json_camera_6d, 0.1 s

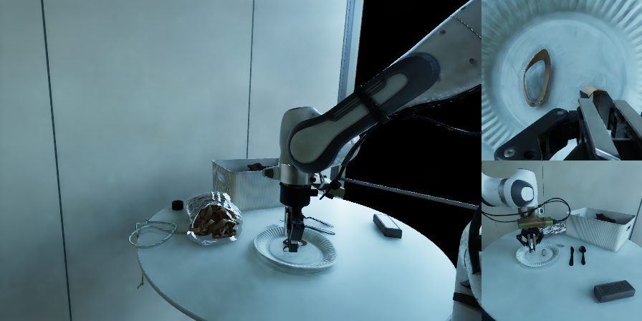R 134 220 620, -1 99 15, -4 15 -99, 16. Camera 343, 4 -99 -16
{"arm": {"position": [0.134, 0.220, 0.620], "rotation": [0.999, 0.020, -0.041, -0.043, 0.151, -0.988], "gripper": 0.016}}

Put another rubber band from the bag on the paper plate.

{"arm": {"position": [0.133, 0.229, 0.627], "rotation": [0.999, 0.037, -0.019, -0.024, 0.157, -0.987], "gripper": 0.000}}
